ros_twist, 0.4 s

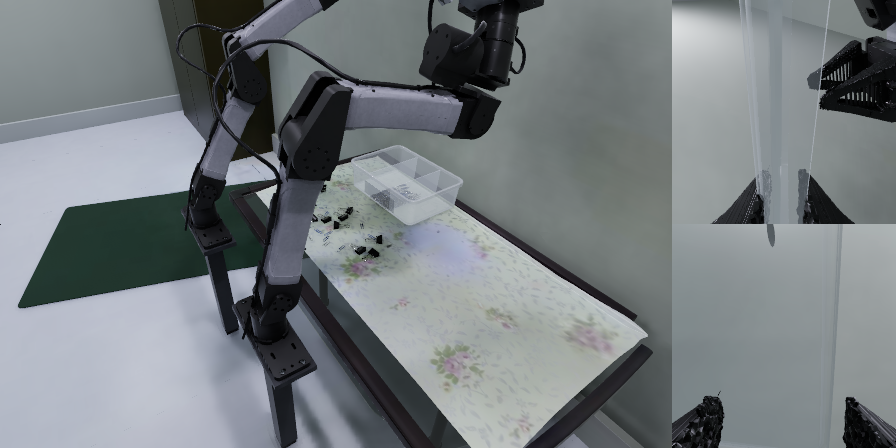R 423 -211 611, 40 38 83, 7 -92 39, 55. L 401 -27 618, 10 -97 22, -21 -24 -95, 15. Camera -153 -679 631, 42 69 -59, 85 -52 0

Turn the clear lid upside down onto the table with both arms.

right_twist: {linear: {x: 0.001, y: -0.001, z: -0.001}, angular: {x: 0.00, y: 0.00, z: -0.02}}
right_gripper: {position: 0.056}
left_twist: {linear: {x: 0.001, y: -0.001, z: -0.006}, angular: {x: 0.01, y: 0.00, z: -0.01}}
left_gripper: {position: 0.000}
